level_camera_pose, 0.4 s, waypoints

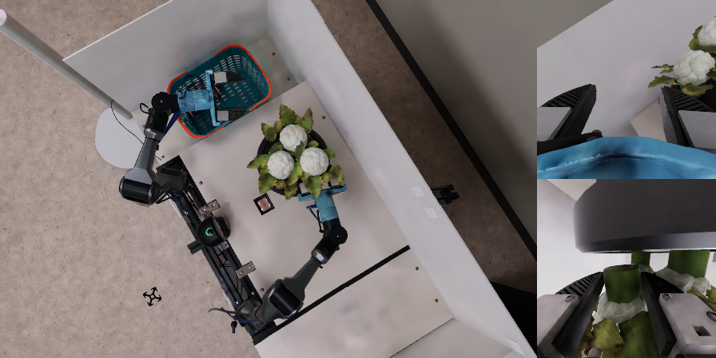R 158 1235 166, -22 25 94, -97 -1 -22, 59. L -77 1100 374, 96 21 20, 9 45 -89, 77. Camera 1597, 0 99 10, 100 0 0
R540809292478525594403499478059 L481775344596521520509545411077

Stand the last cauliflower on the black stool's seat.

R539815292477526594403498477017 L481775344596521520508545411077
